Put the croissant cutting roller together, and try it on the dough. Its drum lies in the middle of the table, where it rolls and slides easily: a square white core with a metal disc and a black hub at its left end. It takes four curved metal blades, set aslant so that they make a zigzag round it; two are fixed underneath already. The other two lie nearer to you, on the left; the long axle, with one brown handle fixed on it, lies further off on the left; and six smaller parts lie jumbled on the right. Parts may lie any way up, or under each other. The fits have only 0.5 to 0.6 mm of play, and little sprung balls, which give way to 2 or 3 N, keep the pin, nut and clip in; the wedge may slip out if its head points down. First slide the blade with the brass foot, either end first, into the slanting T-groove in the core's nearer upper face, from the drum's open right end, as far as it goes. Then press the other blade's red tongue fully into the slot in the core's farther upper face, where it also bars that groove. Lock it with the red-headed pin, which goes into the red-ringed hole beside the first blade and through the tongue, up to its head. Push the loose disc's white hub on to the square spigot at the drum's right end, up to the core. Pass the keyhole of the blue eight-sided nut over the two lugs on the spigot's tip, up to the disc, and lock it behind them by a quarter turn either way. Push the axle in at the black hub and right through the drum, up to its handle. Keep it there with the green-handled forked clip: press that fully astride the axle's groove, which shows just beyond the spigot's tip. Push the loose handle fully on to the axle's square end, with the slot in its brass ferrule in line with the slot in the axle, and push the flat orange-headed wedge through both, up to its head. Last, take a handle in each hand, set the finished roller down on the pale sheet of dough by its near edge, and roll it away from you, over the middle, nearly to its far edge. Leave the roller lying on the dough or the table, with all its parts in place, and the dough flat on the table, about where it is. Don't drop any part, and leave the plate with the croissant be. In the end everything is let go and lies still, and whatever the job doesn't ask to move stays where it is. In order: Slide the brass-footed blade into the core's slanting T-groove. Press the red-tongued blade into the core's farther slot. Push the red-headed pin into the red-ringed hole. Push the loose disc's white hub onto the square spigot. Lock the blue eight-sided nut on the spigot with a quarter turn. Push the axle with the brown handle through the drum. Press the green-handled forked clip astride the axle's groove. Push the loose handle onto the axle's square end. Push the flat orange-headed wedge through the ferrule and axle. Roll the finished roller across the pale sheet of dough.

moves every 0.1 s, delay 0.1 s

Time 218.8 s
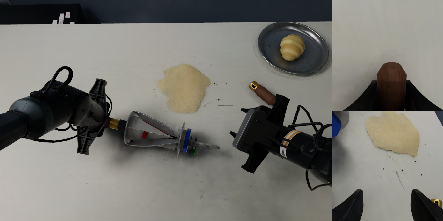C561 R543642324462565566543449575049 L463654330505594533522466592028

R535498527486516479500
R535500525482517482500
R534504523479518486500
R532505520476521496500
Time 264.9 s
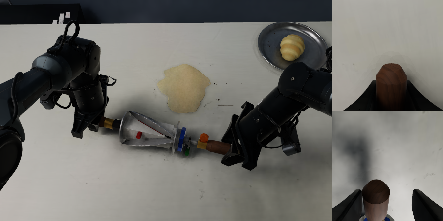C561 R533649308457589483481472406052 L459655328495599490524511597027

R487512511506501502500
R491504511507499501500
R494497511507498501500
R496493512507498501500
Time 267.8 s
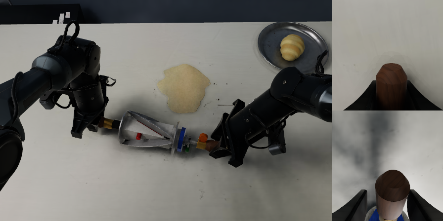C561 R528651312452587490479478405041 L459655328495599489524512597027

R507512493497499497500
R506511493497499498500
R506504496
R505496500
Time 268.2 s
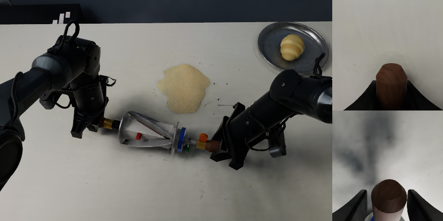C561 R528653311453587488479476405041 L459655328495599489524512597027

R504490502
R502486505
R501487506
R500489506
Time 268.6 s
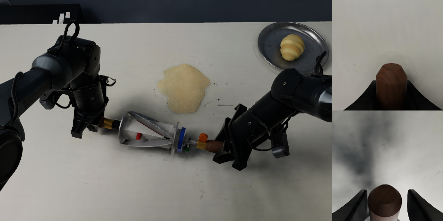C561 R530652310454588485480474406041 L459655328495599489524512597027

R500491506
R500492506
R499492506503501500460
R500494505502501500460
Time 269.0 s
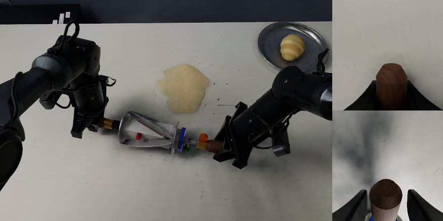C561 R530651310454588486480474406035 L459655328495599489524511596027

R500496503501501500473
R499497503501501500473
R499497502501500500473
R499497502
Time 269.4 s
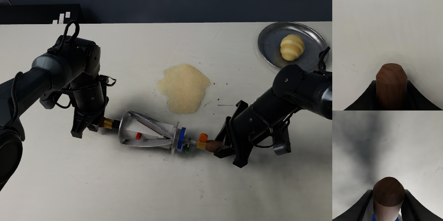C561 R530650311454588486480475405028 L459655328495599490524511596027

R499498502
R499498501
R499498501
R499498501
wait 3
R500493503503499500490 L500494498502499500490
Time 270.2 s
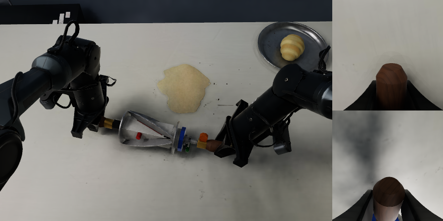C561 R530650311455588487480475405028 L459655328495599490524511597027

R500487505505497499490 L499488497505497499490
R503482509508496499490 L501482498507496498490
R505479512509496499490 L503479501509496498490
R509484516508497499490 L508484507508496499490
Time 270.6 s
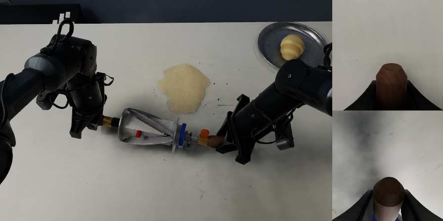C561 R530646313456589490482481403028 L459651328497600495521506598027

R514489519507497499490 L513489511507497499490
R519494524507498499490 L518493516508497499490
R522496528508498499490 L521495520508497499490
R524499530508498499490 L523498524509498499490
